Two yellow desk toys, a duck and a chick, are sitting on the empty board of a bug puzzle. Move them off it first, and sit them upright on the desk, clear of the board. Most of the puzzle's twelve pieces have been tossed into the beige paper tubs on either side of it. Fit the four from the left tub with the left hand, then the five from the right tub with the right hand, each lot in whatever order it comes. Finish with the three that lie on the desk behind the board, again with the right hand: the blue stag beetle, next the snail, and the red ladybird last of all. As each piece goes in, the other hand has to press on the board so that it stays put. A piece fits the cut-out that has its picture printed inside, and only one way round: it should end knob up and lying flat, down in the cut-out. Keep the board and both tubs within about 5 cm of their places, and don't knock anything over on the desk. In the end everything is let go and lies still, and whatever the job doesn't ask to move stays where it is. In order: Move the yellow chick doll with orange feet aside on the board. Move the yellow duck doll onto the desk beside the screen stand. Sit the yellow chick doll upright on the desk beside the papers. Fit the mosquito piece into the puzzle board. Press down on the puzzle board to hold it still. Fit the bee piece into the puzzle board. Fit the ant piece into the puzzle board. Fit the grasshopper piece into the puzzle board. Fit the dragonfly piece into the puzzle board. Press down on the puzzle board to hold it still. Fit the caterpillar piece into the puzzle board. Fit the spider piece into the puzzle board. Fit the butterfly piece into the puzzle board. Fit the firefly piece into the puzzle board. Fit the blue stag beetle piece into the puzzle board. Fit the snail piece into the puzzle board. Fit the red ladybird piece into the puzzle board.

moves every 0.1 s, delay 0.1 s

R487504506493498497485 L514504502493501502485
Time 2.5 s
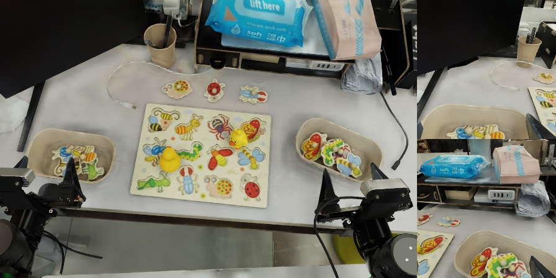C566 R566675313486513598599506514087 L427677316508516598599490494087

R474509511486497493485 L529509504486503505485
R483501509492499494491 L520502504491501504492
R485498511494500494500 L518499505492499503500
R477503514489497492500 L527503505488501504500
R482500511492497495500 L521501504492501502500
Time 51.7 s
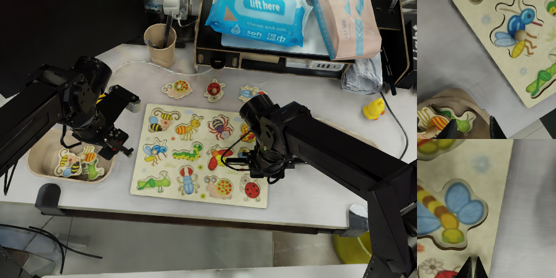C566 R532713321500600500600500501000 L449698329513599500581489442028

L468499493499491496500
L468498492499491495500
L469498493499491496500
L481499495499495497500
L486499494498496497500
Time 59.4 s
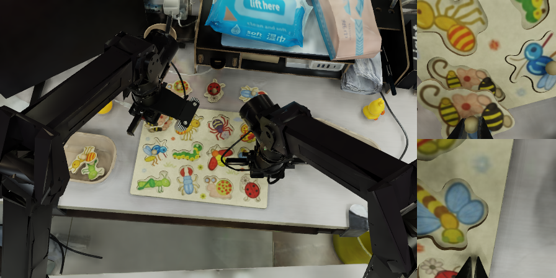C566 R532713321500600500600500501000 L472704352501600508456508410011

R503508495497500498500 L500507503
R503508494497500498500 L500510502500502502490
R503509494497500498500 L501509502
R504510494496500498500 L501509502
R504510493496500498500 L500509502501502502490
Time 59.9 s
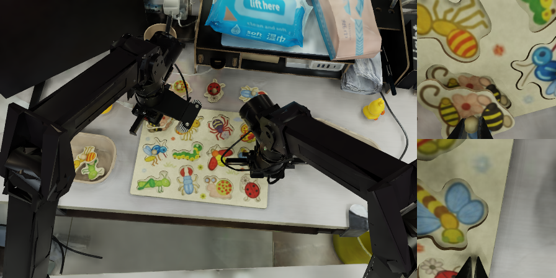C566 R532713321500600500600500501000 L473707353500600508454507411011

R504511493496500498500 L500508502
R504511493496500498500 L500505502
R504510492496500498500 L499503501
R504510492496500498500 L498502501
R504511493496500498500 L498501501
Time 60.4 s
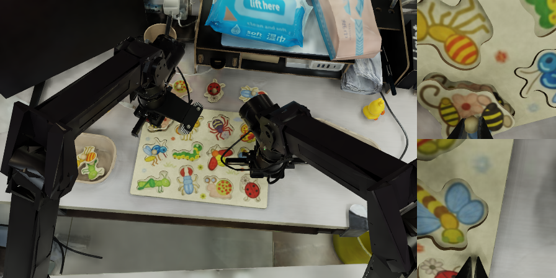C566 R532713321500600500600500501000 L473709354500600508453507412011

R504511493496500498500 L498501501
R504510493496500498500 L498501501
R504510492496500498500
R504510493496500498500
R504510493496500498500
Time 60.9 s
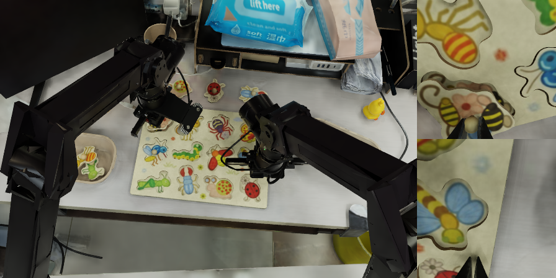C566 R532713321501600500600499501000 L473709354499600508453507412011

R504511493496500498500
R504511493496500498500
R504510493496500498500
R504510493496500498500
R504510493496500498500 L501503500
R504511493496500498500 L501505500
R504510493497500498500 L502504498
R504510493497500498500 L504502495
R504511493496500498500 L504501496
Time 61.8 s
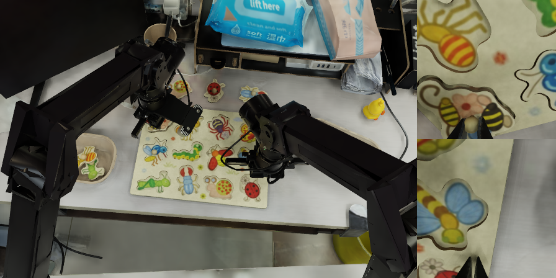C566 R532713321501600500600499501000 L473711353498600509452507412011

R504511493496500498500 L503500497
R504510493496500498500 L502501498500499499509
R504510493496500498500 L502503498
R504511492496500498500 L501505499
R504511493496500498500 L500505499498500500500
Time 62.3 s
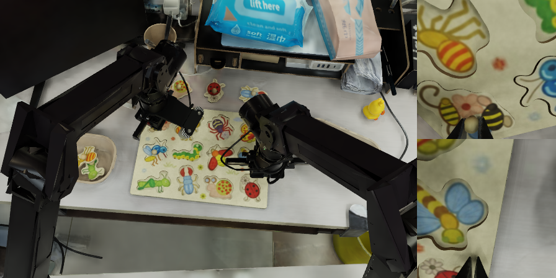C566 R532713321501600500600499501000 L473711353498600510452508412012

R504510493496500498500 L500504498
R504510493496500498500 L500504498
R504511493496500498500 L500501499499500499514
R504511493496500498500 L500500500
R504510493496500498500 L500500500499500499496
